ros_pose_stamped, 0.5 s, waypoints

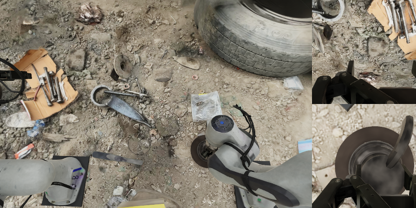R 117 -265 98, -18 -18 -97, -67 74 -1, 61. L 350 536 422, 47 -3 -88, -2 100 -4, 88. Camera 58 -2 944, 34 3 -94, 2 -100 -2
right_pose: {position: {x: 0.1173, y: -0.2649, z: 0.0982}, orientation: {x: 0.357, y: -0.925, z: 0.053, w: 0.120}}
right_gripper: {position: 0.0607}
left_pose: {position: {x: 0.3496, y: 0.5356, z: 0.4219}, orientation: {x: -0.016, y: 0.971, z: -0.017, w: 0.240}}
left_gripper: {position: 0.0884}

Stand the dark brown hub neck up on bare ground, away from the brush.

right_pose: {position: {x: 0.1120, y: -0.2677, z: 0.0787}, orientation: {x: 0.340, y: -0.932, z: 0.047, w: 0.120}}
right_gripper: {position: 0.0200}
